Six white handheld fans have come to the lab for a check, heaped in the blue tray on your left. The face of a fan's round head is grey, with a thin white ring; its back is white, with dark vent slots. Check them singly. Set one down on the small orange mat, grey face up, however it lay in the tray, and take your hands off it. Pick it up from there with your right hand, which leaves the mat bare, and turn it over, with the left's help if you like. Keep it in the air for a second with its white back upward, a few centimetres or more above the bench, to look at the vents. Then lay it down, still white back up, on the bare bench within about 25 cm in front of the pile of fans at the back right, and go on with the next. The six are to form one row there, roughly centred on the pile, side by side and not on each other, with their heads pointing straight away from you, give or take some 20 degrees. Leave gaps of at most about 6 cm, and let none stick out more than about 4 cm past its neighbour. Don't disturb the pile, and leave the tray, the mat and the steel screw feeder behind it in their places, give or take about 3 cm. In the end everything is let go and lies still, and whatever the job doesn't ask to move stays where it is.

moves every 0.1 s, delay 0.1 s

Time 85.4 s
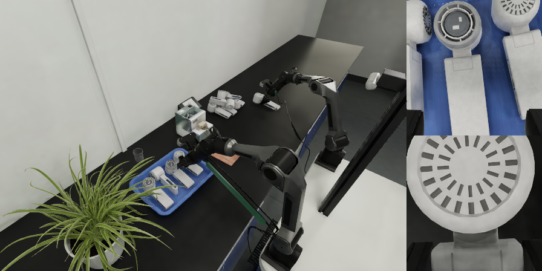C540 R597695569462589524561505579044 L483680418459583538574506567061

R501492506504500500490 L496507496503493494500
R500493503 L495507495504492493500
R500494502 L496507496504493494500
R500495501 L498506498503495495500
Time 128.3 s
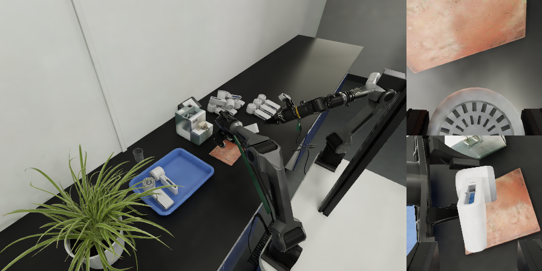C540 R571657461424560527560547565039 L537684473524583551436474572055

R497509501503499497500
R498506501502499498500
R499503501
hold
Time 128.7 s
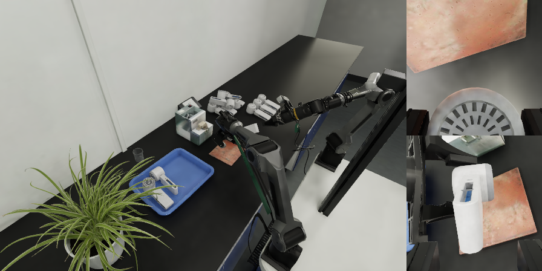C540 R570659461425561527560544567039 L537684473524583550436475572055

hold
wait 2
R492504501
R484508501501501501500
R475512503
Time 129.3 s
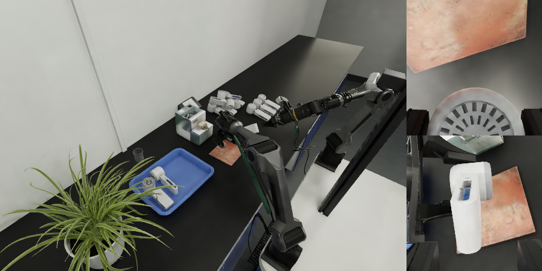C540 R569662461426562527560542568039 L537684473524583550436475572055

R471511504
R478504504500501503500
R480502505499501503500
R482500507499502503500
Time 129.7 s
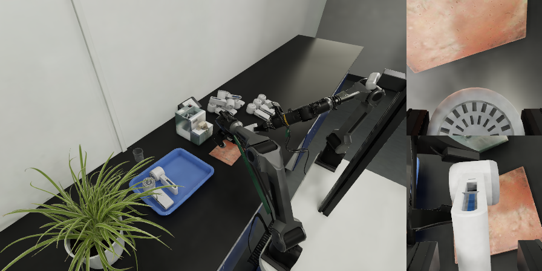C540 R561667461426561528560541569039 L537684473524583550436475572055

R484500508499502503500
R487499507499502503500
R489498507499502503500
R492495506499502503500
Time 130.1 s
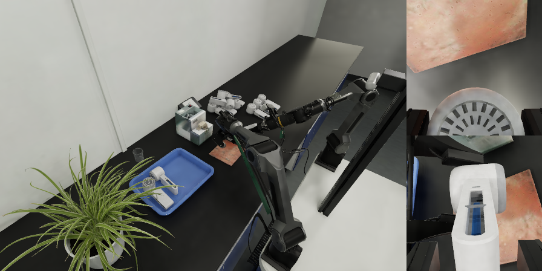C540 R556671463426561527559542569039 L537684473524583550436475572055

R495493506499503503461
R498491505499503503461
R499490505499503503477
R499489504499503503480
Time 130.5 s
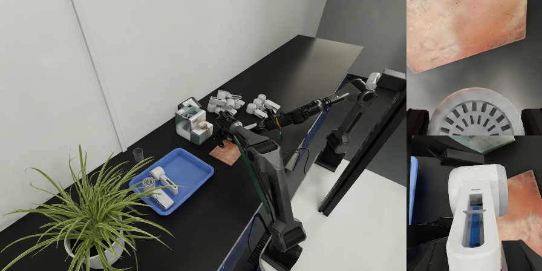C540 R555672463426561527559542569020 L537685473524583550436475572055

R499489504499503503480
R499489504499503503480
R501492504499503502490 L501500500500501500540
R503495504 L501500500500501500540
R503496504500502501490 L501500500500501500535
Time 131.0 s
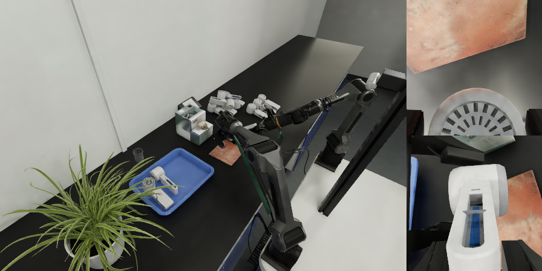C540 R555671463426561527560543568020 L537685473524583550436475573081

R503497503514491495490 L501500502505503504515
R503497503528480489490 L502501504509506508500
R503497502543469483490 L501501505511507511500
R502496502550463481490 L499500506511506512500
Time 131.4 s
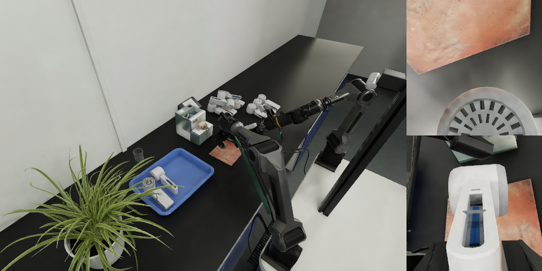C540 R556671464426562528548519586020 L539686473524581553442468575096

R502496501554460479490 L497499505508503509500
R501496500555459478490 L496498504505501505500
R501497499555459478490 L495498503503500503500
R501498498555459478490 L495498503502499502500
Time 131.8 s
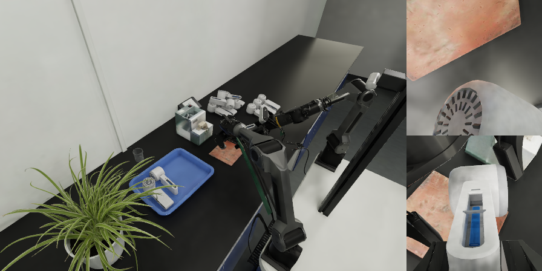C540 R556670466427562530500456590020 L540686474521580556446461575096

R501498498555458478490 L495498502502499502500
R501498499555458478490 L495498502502499502500
R501498499556458478490 L496498502
R501498498556458478490 L498499501
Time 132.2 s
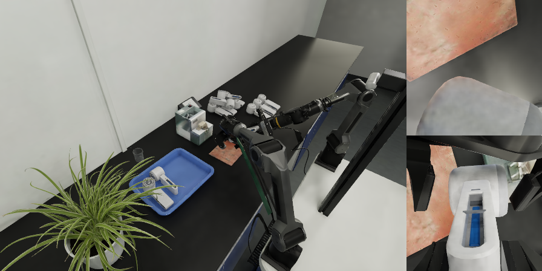C540 R555669467427561531451421538020 L539685474520579558446460574096

R502499498556458477490
R503501499556458477490
R503502500553461478490
R504502500550464480490
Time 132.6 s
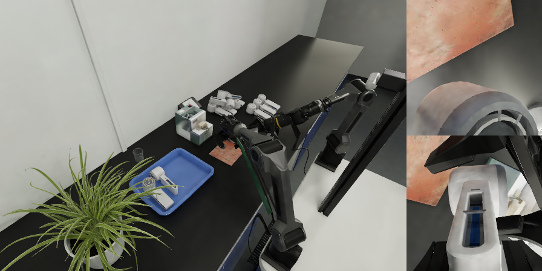C540 R553667466426559532433436462020 L539685474519579558446459574096

R504502500533477486490
R504503499517488492490
R504502499506496497490
R504502500503499498490
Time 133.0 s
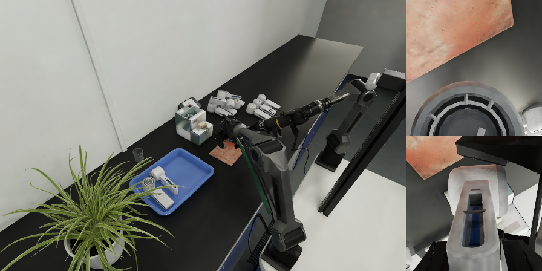C540 R553667465425558532438456434020 L539685474519579558446459574096

R504502500
R504502500
R504502500
R503501500
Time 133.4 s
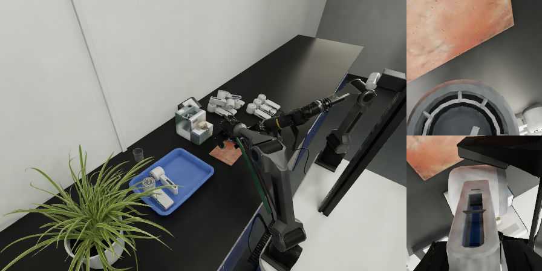C540 R553668465425559531439458433020 L539685474519579558446459574096

R502500500
R501499501
R501498501
R501498501
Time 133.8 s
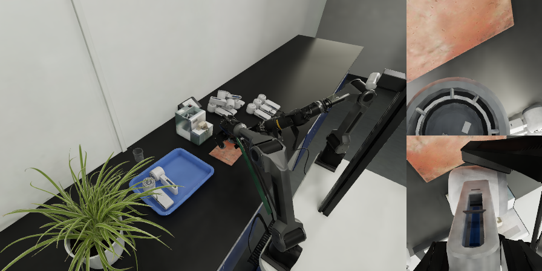C540 R554668465426559532439459433020 L539685474519579558446459574096

hold
hold
hold
hold
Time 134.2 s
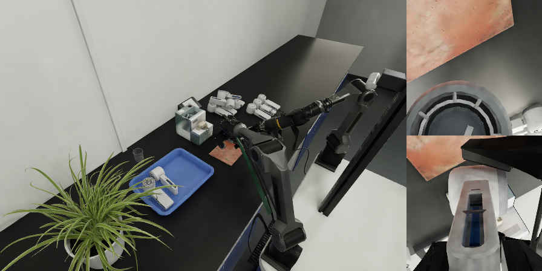C540 R554668465425559532439459433020 L539685474519579558446459574096

hold
L500501494
L500503488
L500502490500500500460
L498501495500500500460
L497500499500499500460
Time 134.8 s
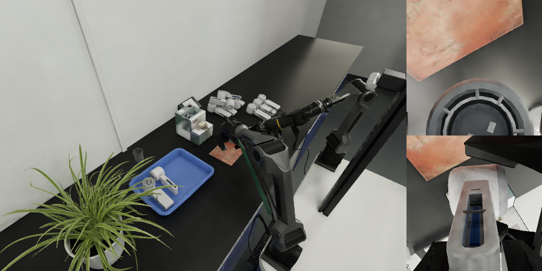C540 R554668465426559532439459433020 L540686472520579558447459575062

L496501499500499500460
L497502498500499500460
L497501499500499500460
L497502499499500500460
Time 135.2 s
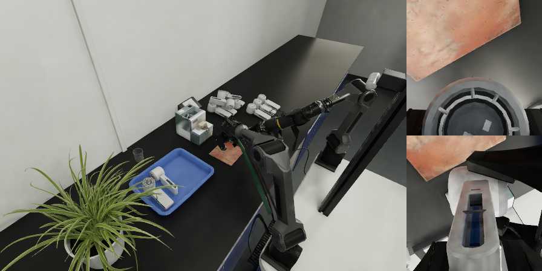C540 R554668464425559532439459432020 L540685472520579559447458574055

R500500501499501500515 L498501499
R500500501499501500515 L498501499
R500500501499500500512 L498501499
hold
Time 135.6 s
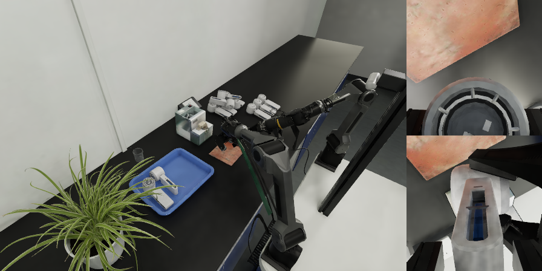C540 R554667465425558532438458433034 L539686471519579558447458574055

hold
R499501498 L502499501
R505494495500500500500 L501498501
R512488493 L501498501
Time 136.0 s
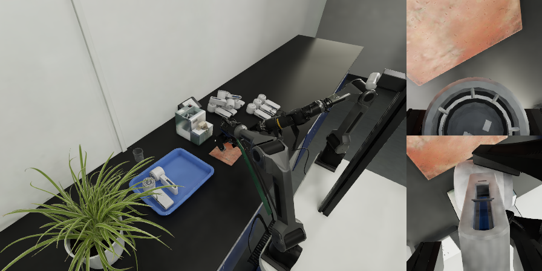C540 R554667465426559532438458433034 L539686471519579558447459574055

R520483490
R525482489
R529487491500499500500 L501504501499503504490
R532492493 L500508503498507509490
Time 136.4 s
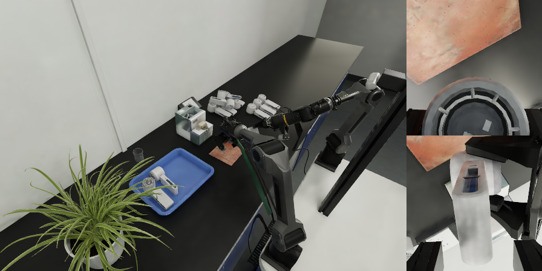C540 R562659463425557533438457434034 L539686471519579558447459574055

R533498498 L498512504496511514490
R534502500500498500500 L498514504495514518490
R533506503500498501500 L497514504494515520490
R532509503 L495513505494515520490
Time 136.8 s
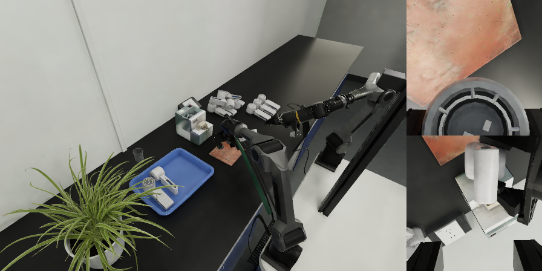C540 R575656464423555532440454435034 L537691473512586550466456583055

R526510502501498500500 L493511506495515521490
R520510501501498500500 L491510506495515522490
R511510499 L489508506495515523490
R503509498 L488506507495514523490
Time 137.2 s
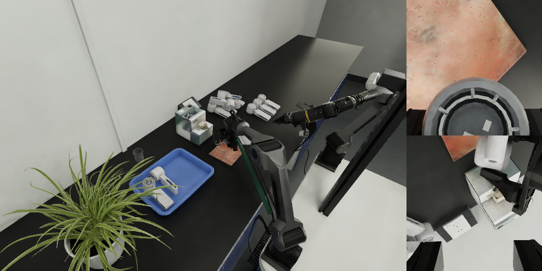C540 R582656466422553532441452435034 L536695474502590544486457589055

R498509497501498498500 L486504508495514524490
R497509496501498497500 L485502508495514524490
R497509496501498497500 L483499509495514525490
R497509496501498497500 L482497510496514526490
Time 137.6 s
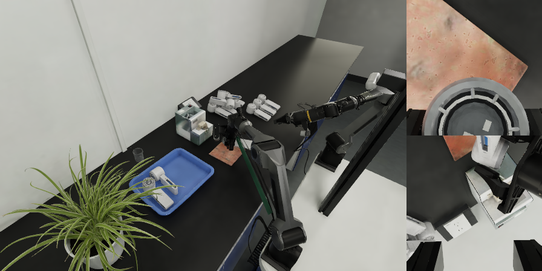C540 R582656466422553532441452435034 L532698476489592538507463592055

R497509497501498497500 L482494511496514526490
R497508497 L481492511496513527490
R498505498 L481489512496513528490
R498502498 L480487513496512528490
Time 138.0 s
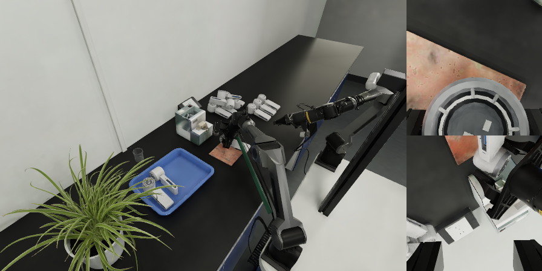C540 R582658465423555532440454434034 L528699479473590535526472592055

L480483514496512529490
L480480515496512529490
L481482515497511529490
L482484515498510528490
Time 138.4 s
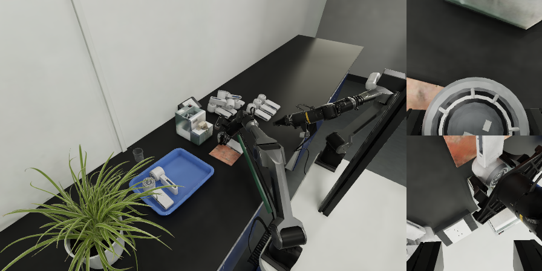C540 R582658465422555531441454434034 L524699484455582535543486589055

L485490510499508521490
L488492508501506515490
L492491508503505511490
L491491506503504509490
